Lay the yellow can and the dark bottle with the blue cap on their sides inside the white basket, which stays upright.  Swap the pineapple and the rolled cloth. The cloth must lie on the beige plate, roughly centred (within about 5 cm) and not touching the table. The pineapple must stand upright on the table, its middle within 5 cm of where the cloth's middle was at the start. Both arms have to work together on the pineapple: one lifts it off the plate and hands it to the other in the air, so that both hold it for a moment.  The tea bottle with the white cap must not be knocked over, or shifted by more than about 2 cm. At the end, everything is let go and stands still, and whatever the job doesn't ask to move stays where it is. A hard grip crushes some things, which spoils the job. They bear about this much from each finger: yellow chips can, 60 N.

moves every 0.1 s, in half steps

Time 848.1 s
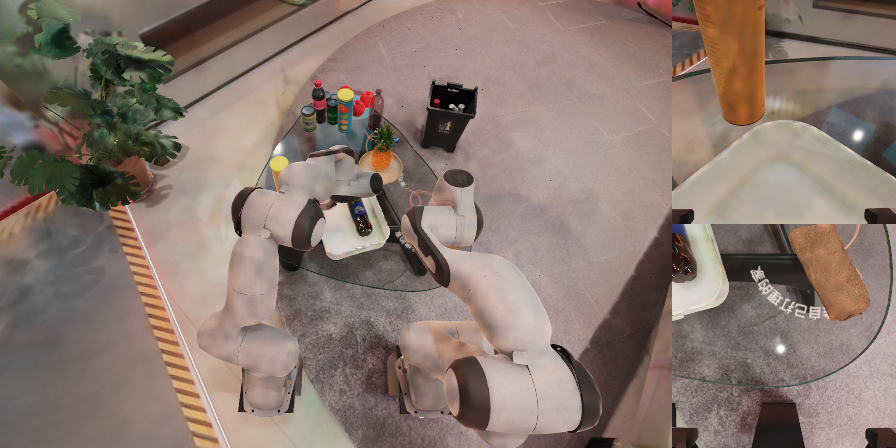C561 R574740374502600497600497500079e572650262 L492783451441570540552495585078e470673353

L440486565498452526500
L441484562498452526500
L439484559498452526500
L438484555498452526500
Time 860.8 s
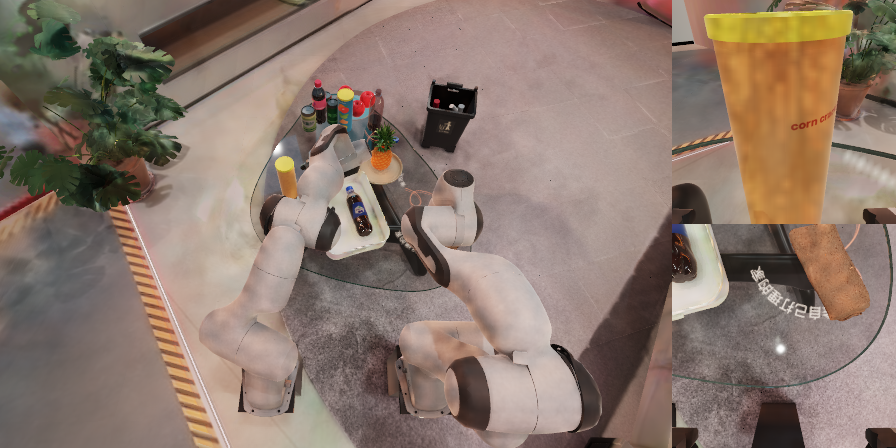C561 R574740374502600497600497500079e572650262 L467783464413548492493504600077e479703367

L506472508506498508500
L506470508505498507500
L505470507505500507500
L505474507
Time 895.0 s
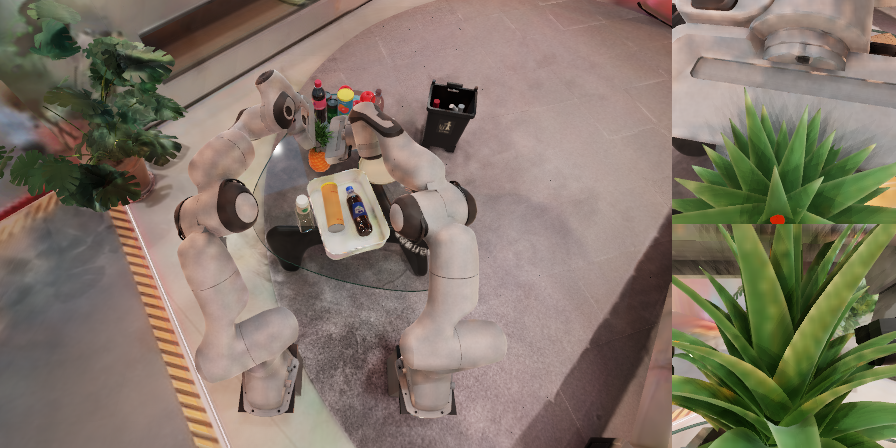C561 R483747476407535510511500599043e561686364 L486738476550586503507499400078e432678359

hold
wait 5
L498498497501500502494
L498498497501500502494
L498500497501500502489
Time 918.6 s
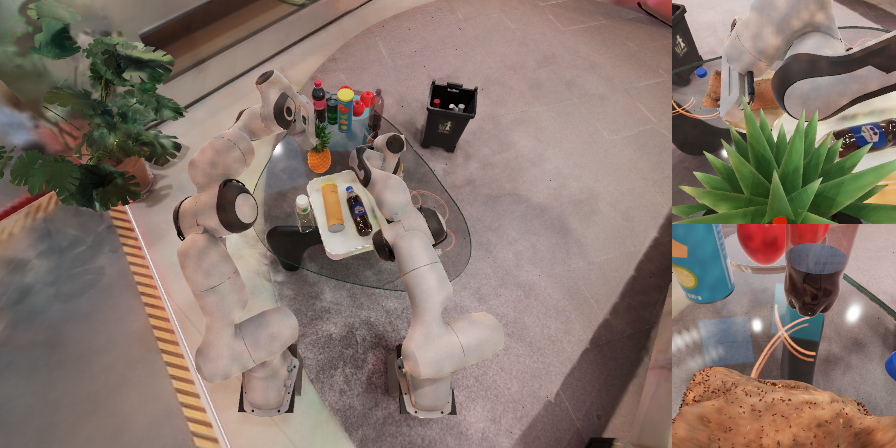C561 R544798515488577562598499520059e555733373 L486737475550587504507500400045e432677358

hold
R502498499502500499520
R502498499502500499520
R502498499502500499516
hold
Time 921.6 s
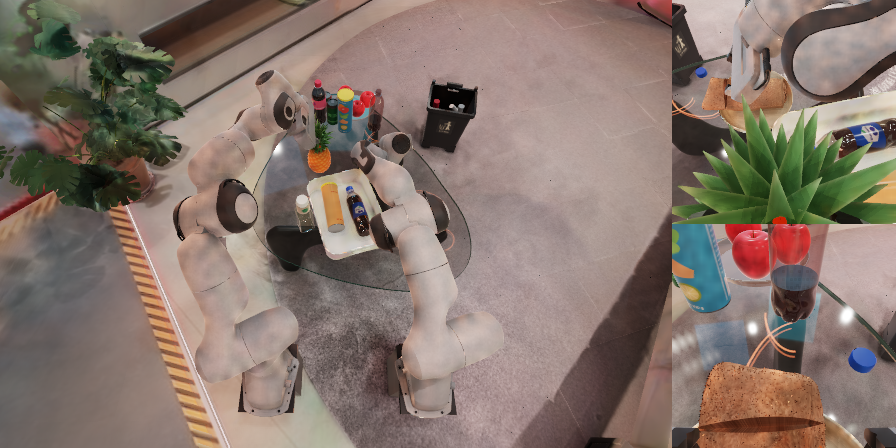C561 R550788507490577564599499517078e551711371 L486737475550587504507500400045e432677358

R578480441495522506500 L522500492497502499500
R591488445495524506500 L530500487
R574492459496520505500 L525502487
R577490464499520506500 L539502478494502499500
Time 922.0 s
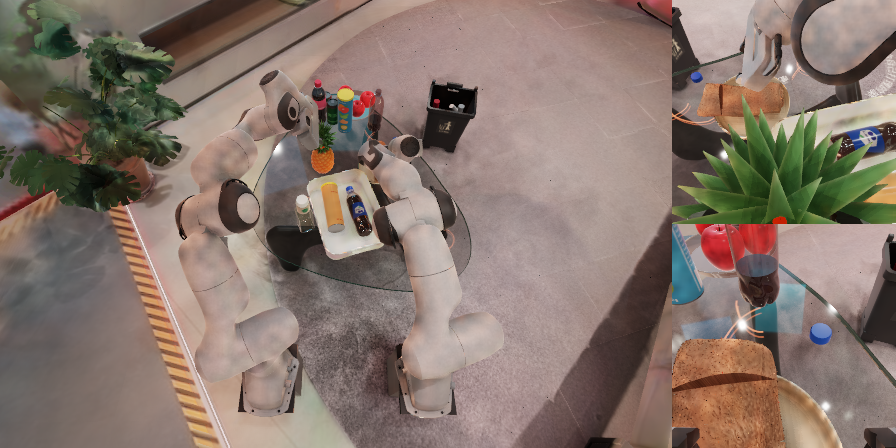C561 R560786500495578562600500508078e553700369 L490737475550587503505500400045e433677358

R583486465500522507500 L553502471493504500500
R593486463500524507500 L568502461490506500500
R581488469500520507500 L560500464491504501500
R583484469500520507500 L565500457490504500500
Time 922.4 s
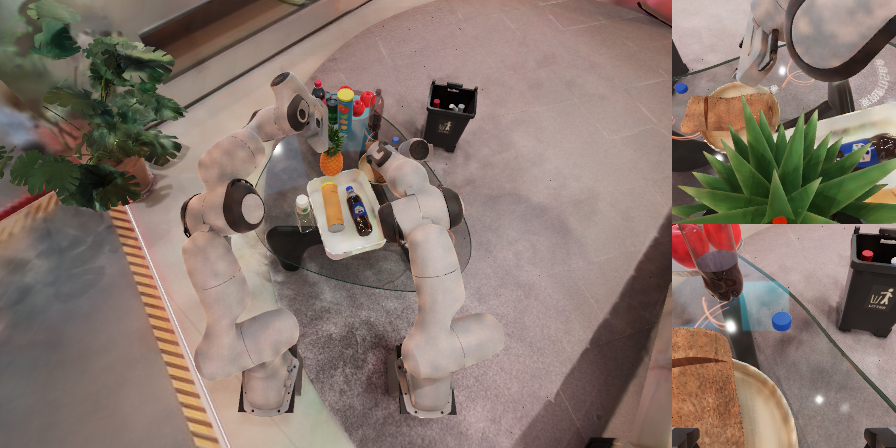C561 R570785495499579561600502499078e555695367 L499738472550586499501498400045e436677359

R585482468500520507500 L568498454490504500500
R592482464500522507500 L575498446488506501500
R581484469502520506500 L564498451489504502500
R582484468502520506500 L567498449492504503500
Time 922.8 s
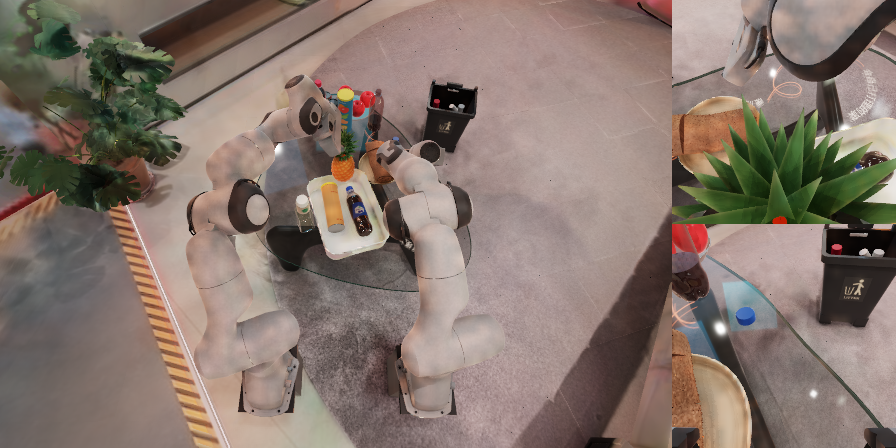C561 R581783490503580561599503490078e559690366 L510739467551586495498495400045e439676359

R585484465502520506500 L570500447492504503500
R593482463502520506500 L576500445491506501500
R581484469501518504500 L564500451493504500500
R585482468501518504500 L566502452494504502500
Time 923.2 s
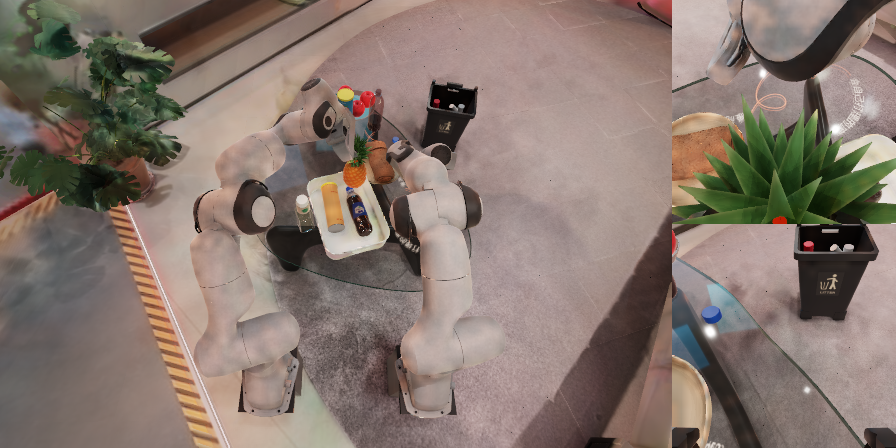C561 R591782485507580560599504484078e562687365 L520739461550586491494493400045e443676359

R587482467501520504500 L569502452
R593480463501520504500 L574502449496502501500
R585484468502518503500 L564502456
R588482466502518503500 L566502452496502501500
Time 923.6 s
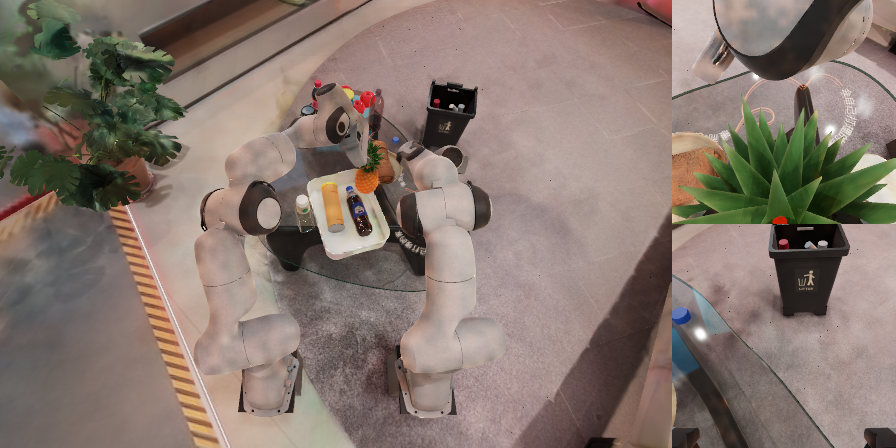C561 R602780479511581558597504476078e567682363 L532740455550586488491491401044e447676359

R593480465502518503500 L568502451496502501500
R596480463502520503500 L574504449496502501500
R582482468502518503500 L564502456
R585480465504518502500 L566504455498502501500
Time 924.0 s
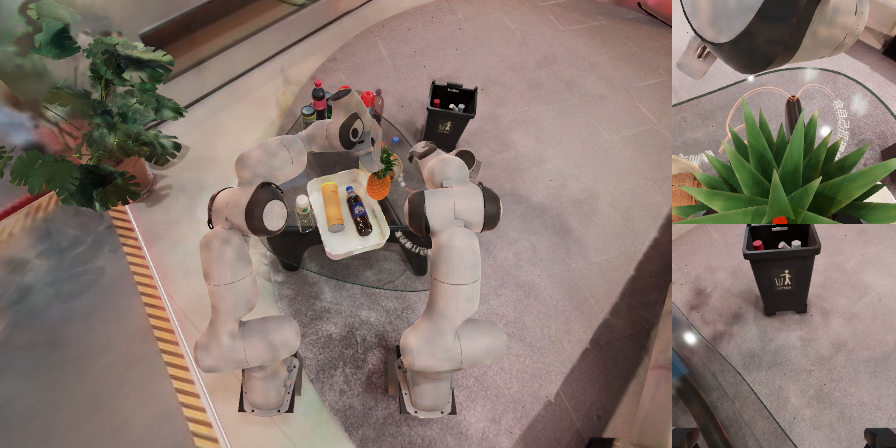C561 R613778474514581557595505470078e571679361 L543741449550586485488490401044e451676359

R587480464503516501500 L569506452
R597478460503518501500 L575508451498502501500
R584480467503516501500 L563508457
R587480464503516501500 L564508456500502500500
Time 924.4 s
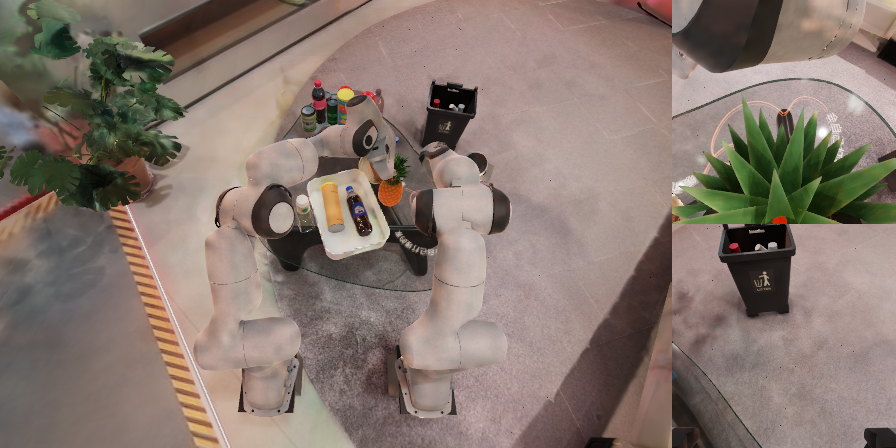C561 R623776468518581556594504465078e574677359 L554742443550585484485490402044e455676359

R590478462503516501500 L567510456
R597478458503516501500 L573514455501500502500
R587480464503514501500 L563514461
R589478463504514499500 L566516462502500503500
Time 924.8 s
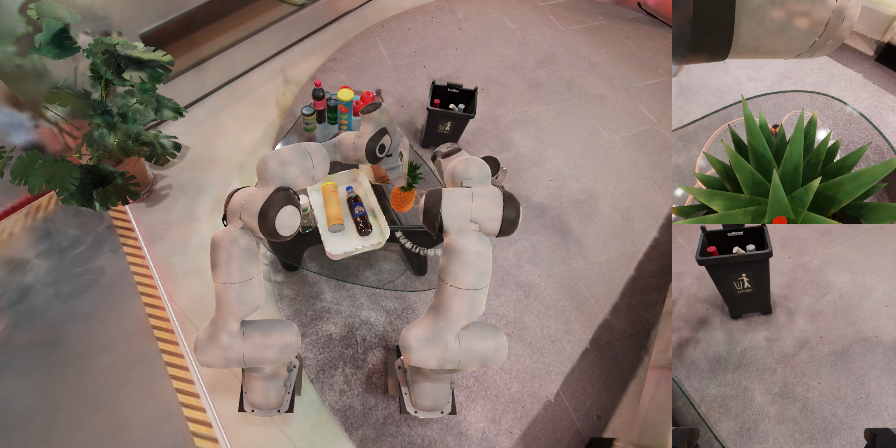C561 R634774463521581554592503460078e578674357 L565743436550585484484491402044e460676358

R589476460504514499500 L569520462504500502500
R594474457504514499500 L574522459504502502500
R580478464504514499500 L562522467
R583476462504512499500 L565526465504500502500
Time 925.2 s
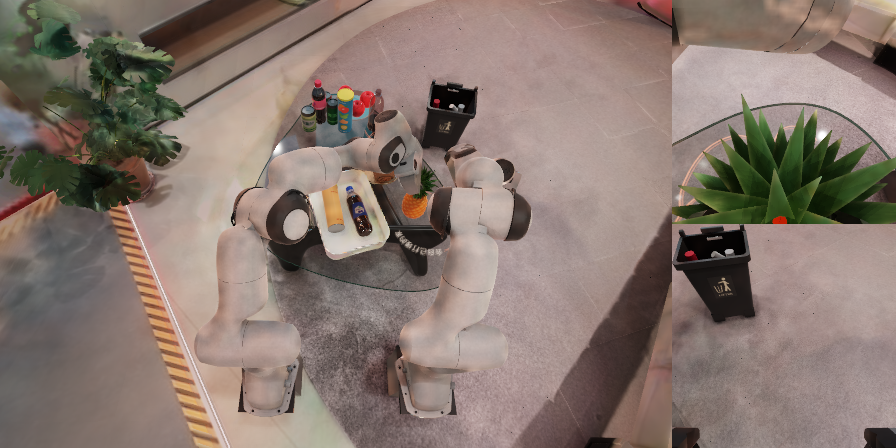C561 R645772457525581554590501457078e582672355 L575744430550585484482492402044e465676357

R584476459504512499500 L569528467507500503500
R590474455506514498500 L577532464507500503500
R580478462504512499500 L566530469507500503500
R581474459506512498500 L568532468
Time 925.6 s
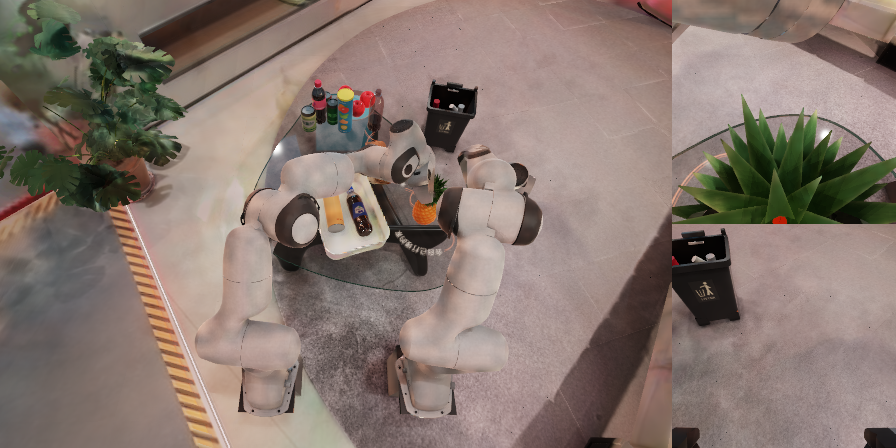C561 R654770451527580553589500454078e586670353 L584747424550586486481495402044e470677357

R583472455506512498500 L567536471506500501500
R588470452506512498500 L570540471507500500500
R575474458506510498500 L560534481506498501500
R575472458506510498500 L553544485
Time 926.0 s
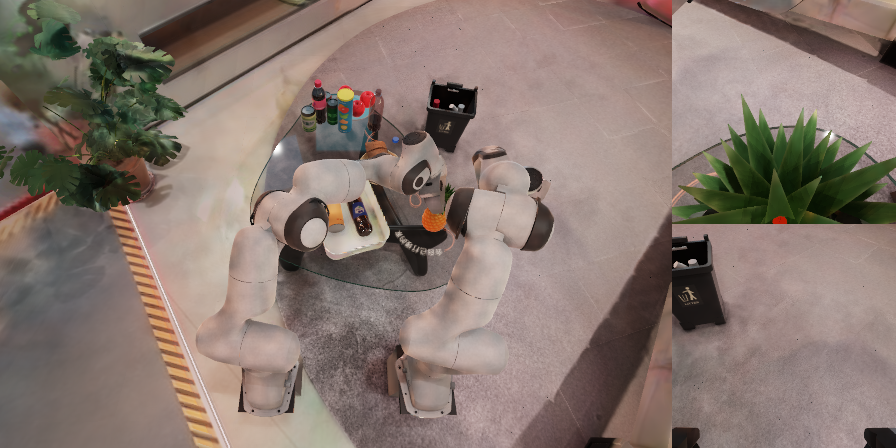C561 R665766444531579553587498451078e590668349 L594751417549586488480498402044e475679356

R569474460506510498500 L543548492504498502500
R567474459506510498500 L538550498
R558478465504510499500 L533546502
R548482472506508501500 L525544505
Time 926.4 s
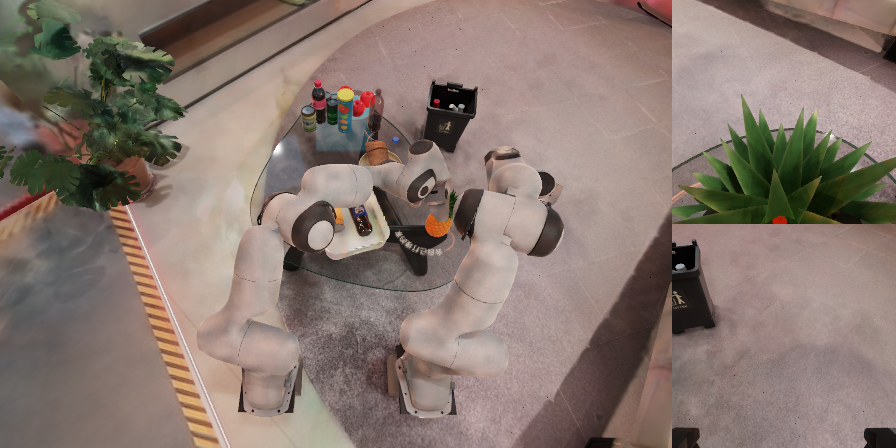C561 R671764440533578553587497450078e593666346 L598757415549587489480499402044e479682356

R540484480506508501500 L520542508
R533488485506506501500 L514538510503498501500
R530488487506506501500 L512534511
R528490488506506501500 L511530509
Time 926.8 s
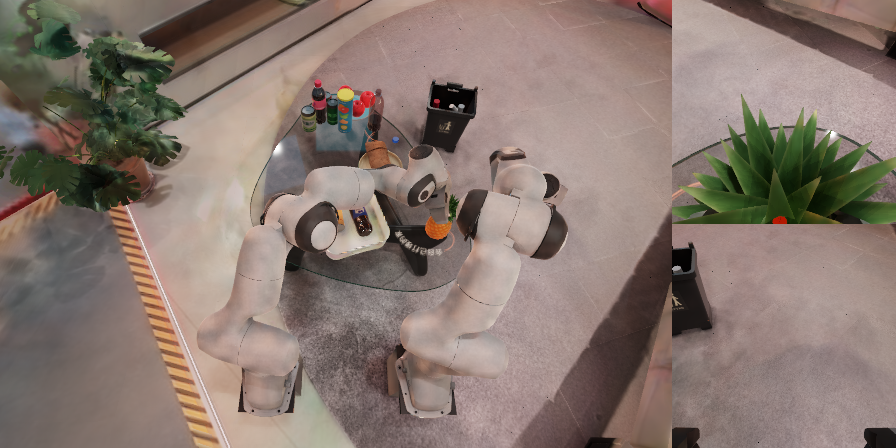C561 R674762437534578553586497450078e594665345 L599762415549587489480499402044e480684357

R528490488506508501500 L513526508
R528492491504508502500 L513526508
R526492492504508502500 L512526506
R524494493504508502500 L510524508
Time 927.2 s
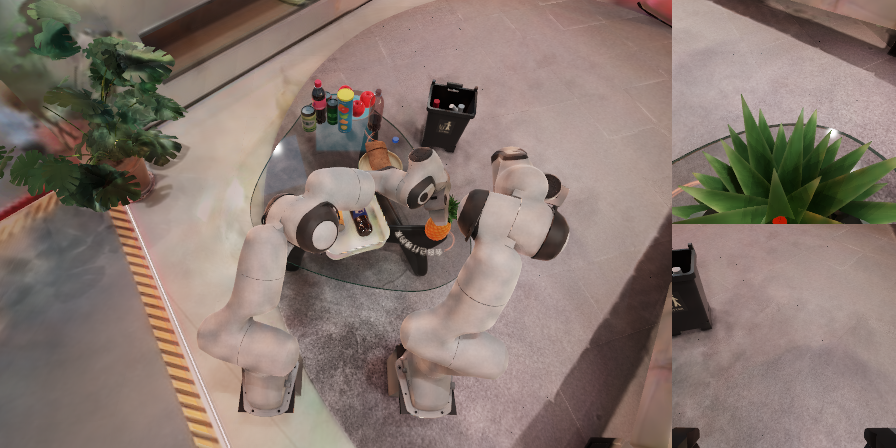C561 R674762437534578553586497450078e595665344 L599764415548587489480499402044e481685358

R523494494504508502500 L510520508
R523494494504508502500 L510516508
R523494494504508502500 L510512508
R523494494504506502500 L510510508
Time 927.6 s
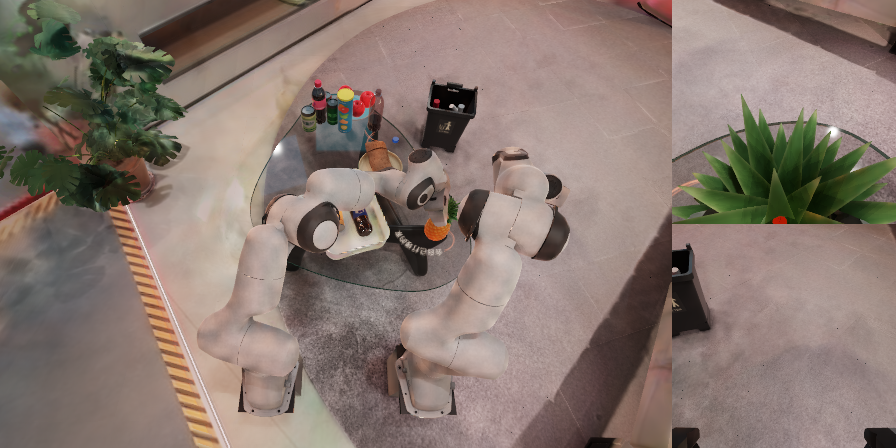C561 R675761436534578553586497449078e595665344 L599766415548587490480500402044e481686358

R518496498504506502500 L512508506
R512496504 L511504505
R506498508 L508502502
R501500512 L504500499
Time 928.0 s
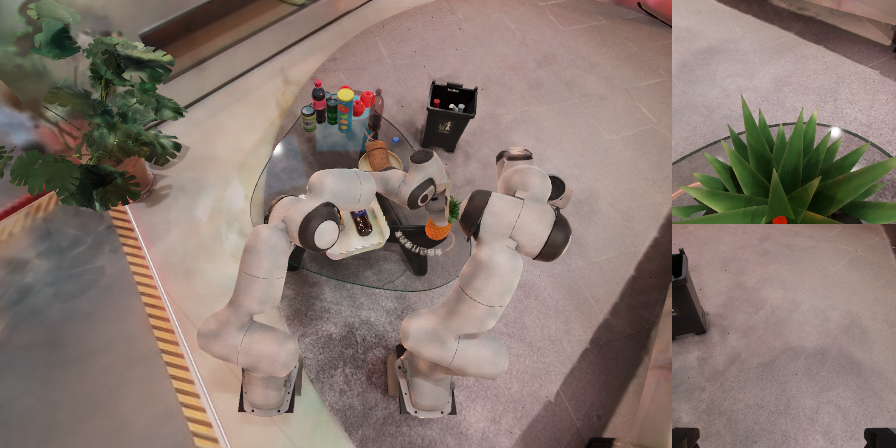C561 R677761435535577553585498447078e595665344 L600767416549587491481500402044e482688359

R500502510
R498504508
R499506506 L498500497
R499506506 L496498498
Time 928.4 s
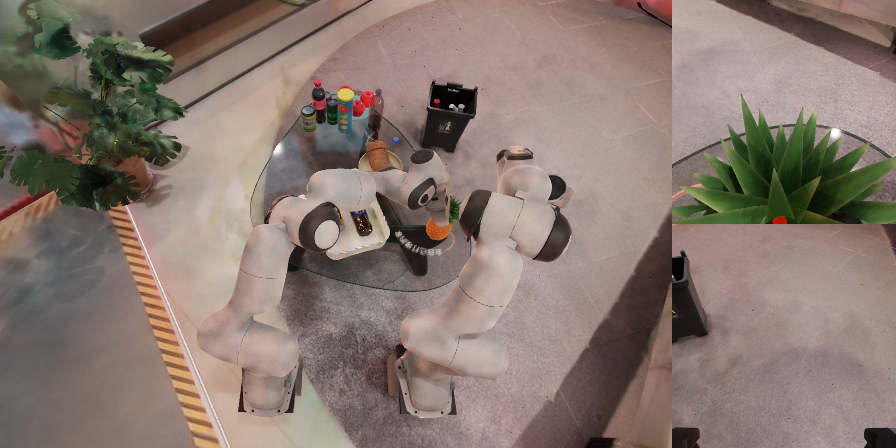C561 R677760435535577554585499447078e595665344 L601767416549587491481500402044e482688359

R501506504 L496498498
R501506504 L496498498
R501504502 L496500498
R501504502 L496500498
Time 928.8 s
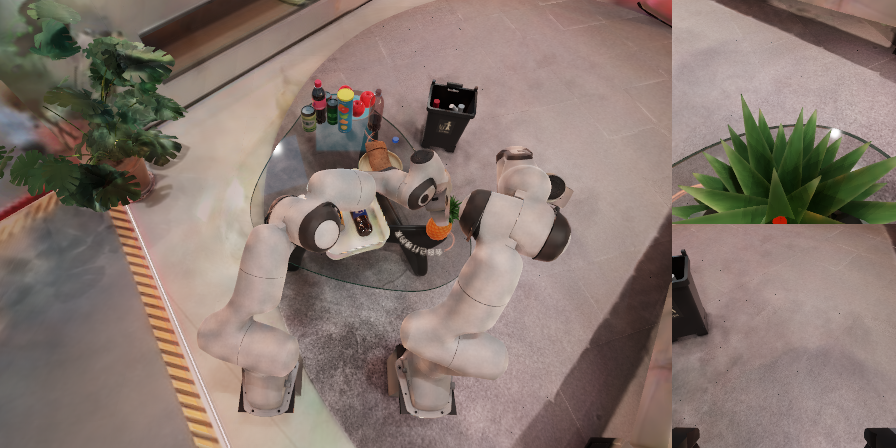C561 R677761436534577554585499447078e596665344 L601767416549587491481500402044e482688359

L496500498
L496500498
L496500498
L496500498
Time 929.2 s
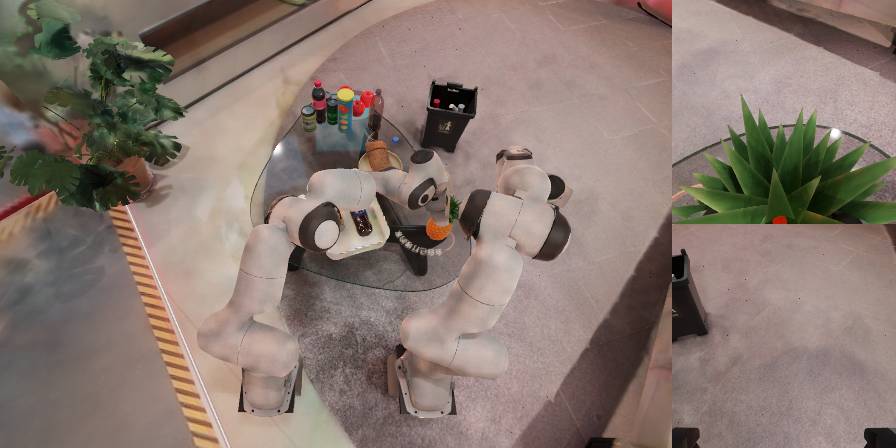C561 R677761436534577553585499447078e596666345 L601767416549587491481500402044e482688359

L496500498500500500534
L496500498500500500534
L496500498500500500525
L496500498
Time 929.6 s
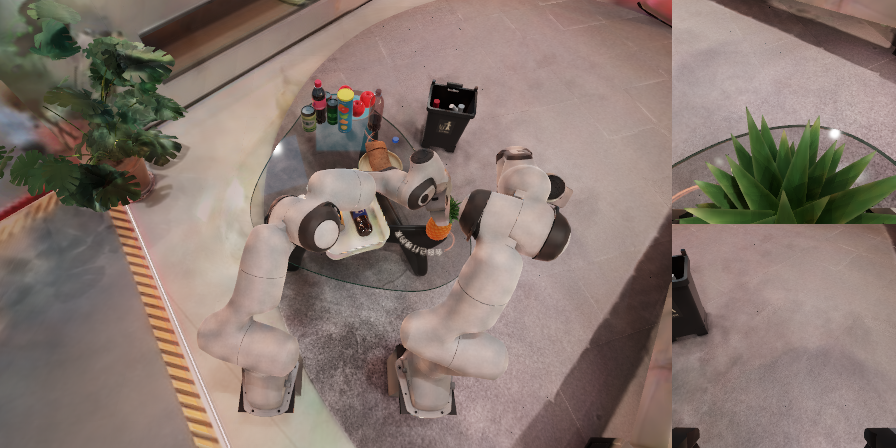C561 R677761436534577553585499447078e596666345 L601766416549587490481500402079e482688359

L496502498
hold
hold
L489482502
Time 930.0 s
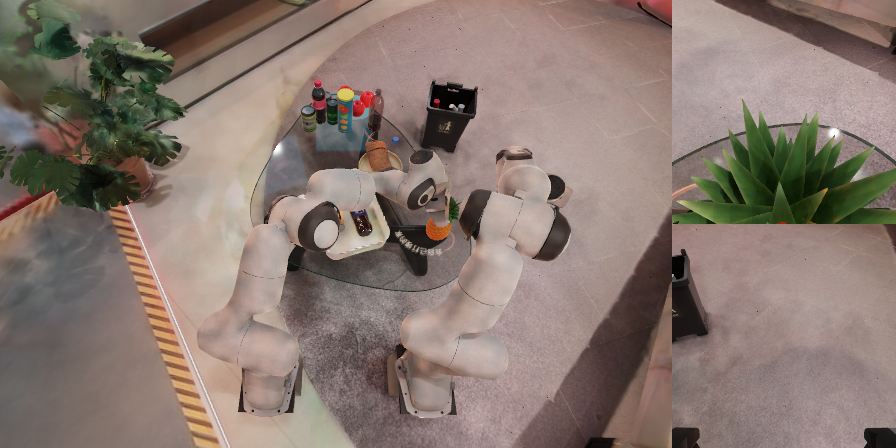C561 R677761436534577553585499447078e596666345 L600767416549587490481500402078e481688359

L481464504
L460430508
L441400509
L428382508
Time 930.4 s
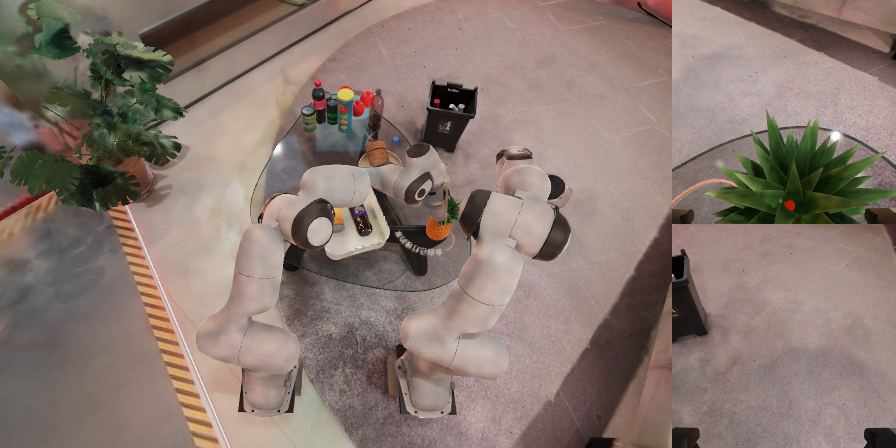C561 R677761436534577553585499447078e596666345 L597759418550586491482500402078e477684358

L421376506
L436400498
L451430492
L472464488
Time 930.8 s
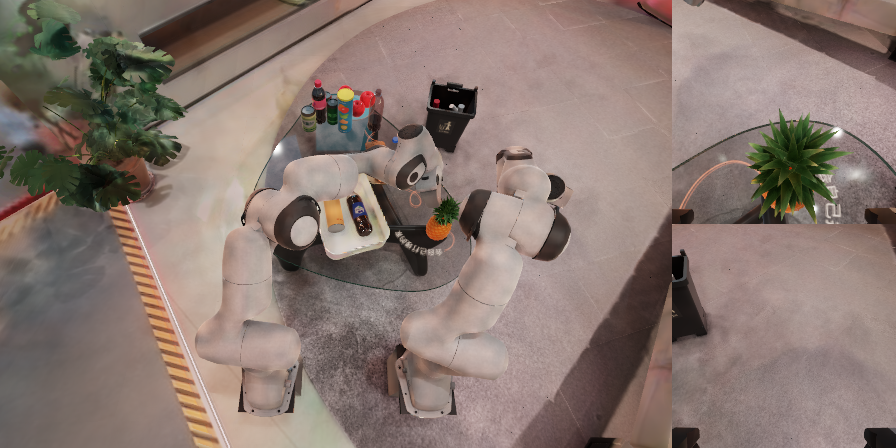C561 R678761436535577553585499447078e596666345 L588743420548587493483501401078e470675355

L488488486
L496500488496506498500
L499500488496504498500
L498498494
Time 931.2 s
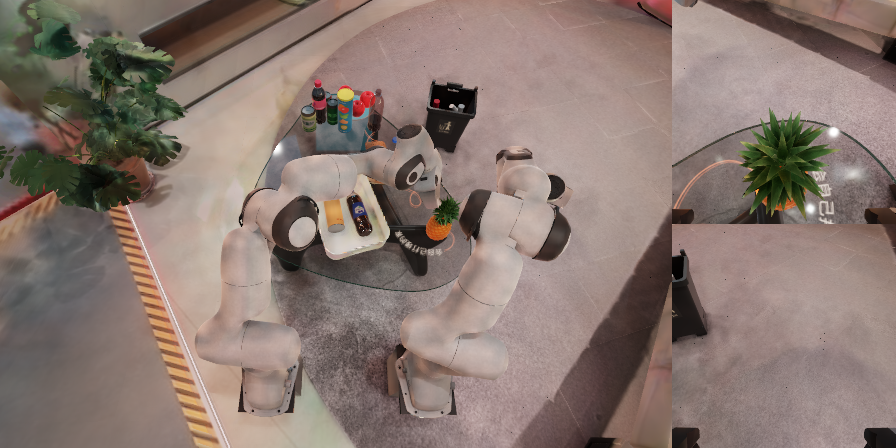C561 R678761436535577553585499447078e596666345 L587743419549587491482500402078e470673354

L497494499
L497494502
L497494502
L498496501
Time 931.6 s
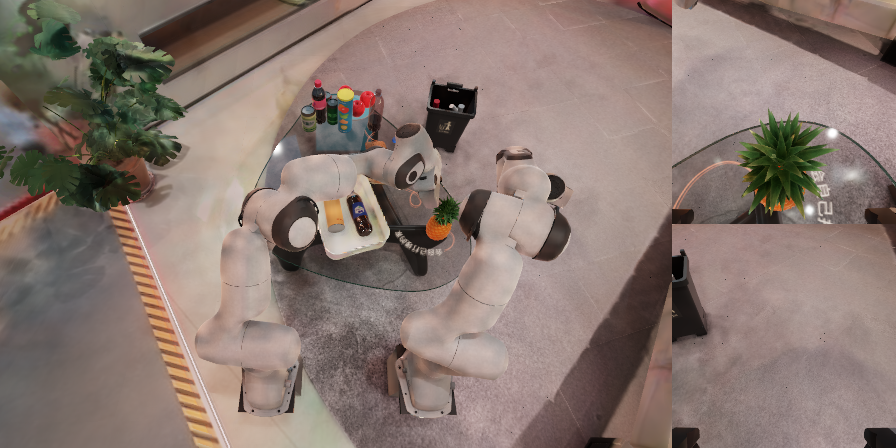C561 R678761436535577553585499447078e596666345 L587743419549587490481500402078e469673353

hold
hold
L503502498
L503504498
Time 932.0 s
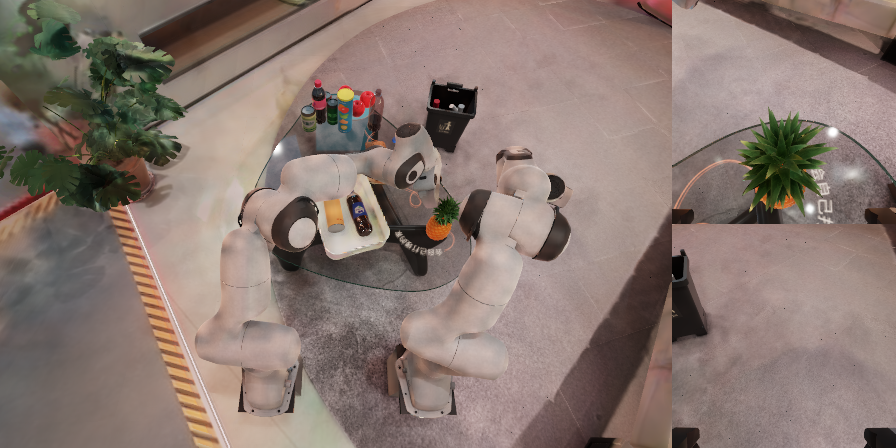C561 R678761436535577553585499447078e596666345 L586742419549587491481500402078e469673353

L503502501
hold
hold
hold
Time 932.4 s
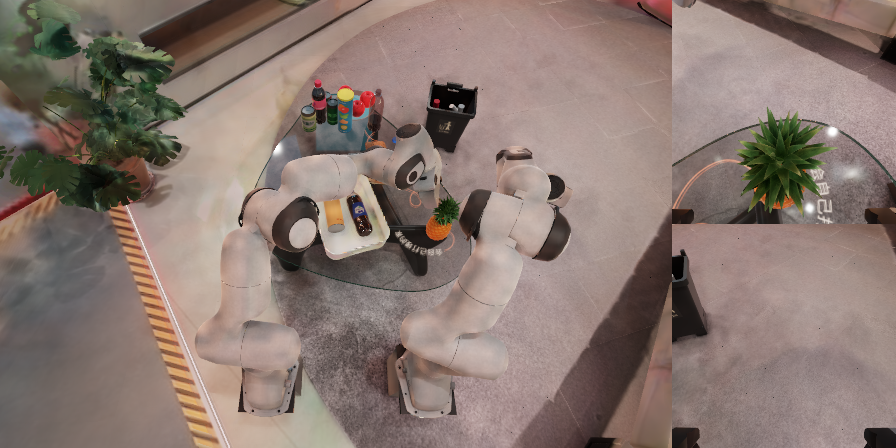C561 R678761436535577553585499447078e596666345 L587743418548587490481500402078e470673353

hold
hold
hold
hold
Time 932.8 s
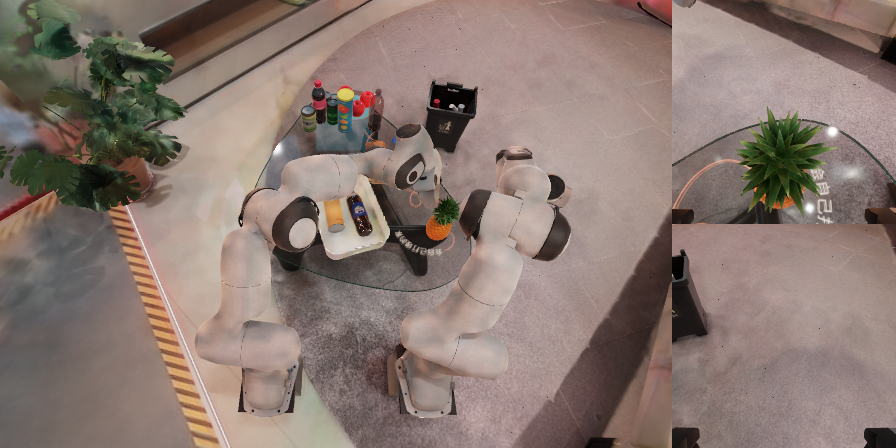C561 R678761436535577553585499447078e596666345 L586743418548587490481500402078e470673353

hold
hold
hold
hold
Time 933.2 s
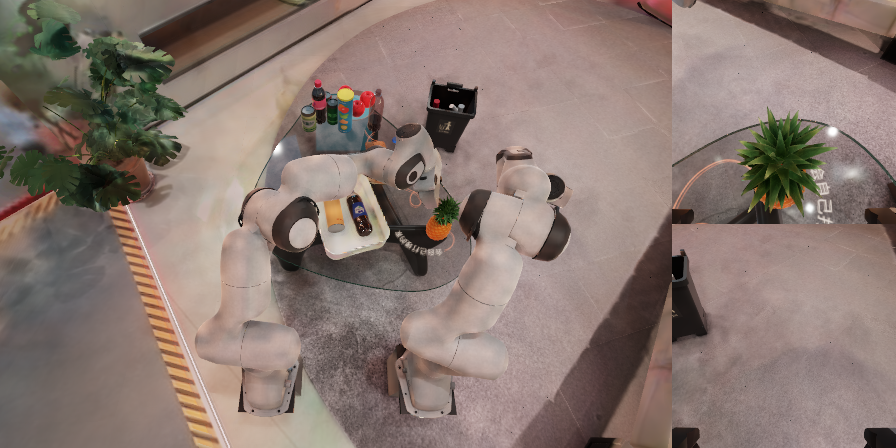C561 R678761436535577553585499447078e596666345 L586743419548587491481500402078e470673353

hold
hold
hold
